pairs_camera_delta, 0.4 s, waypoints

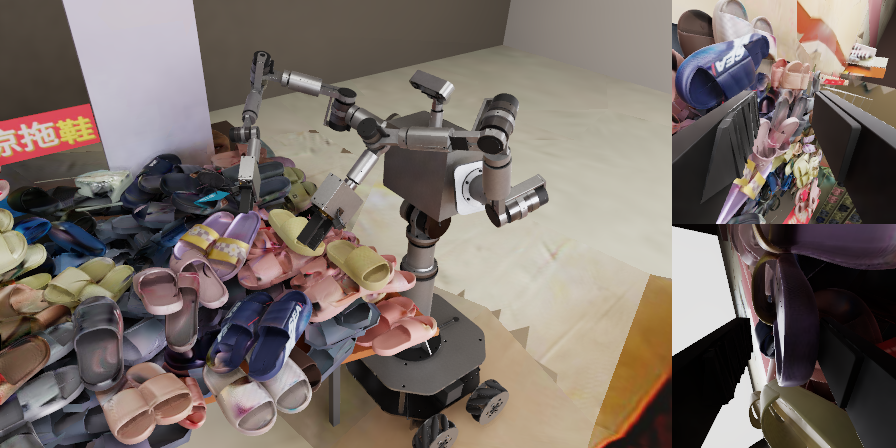R -276 -32 1579, -4 90 -43, -1 43 90, 48. L -67 41 1259, -59 81 -2, -38 -30 -88, 40. Camera 1197, 0 -83 -56

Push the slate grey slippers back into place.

R: position x=+5 y=-36 z=+18 rotation rx=+0.0 ry=-0.1 rz=-0.3 grip=-1 | L: position x=+0 y=+3 z=+3 rotation rx=-0.5 ry=+0.2 rz=-0.2
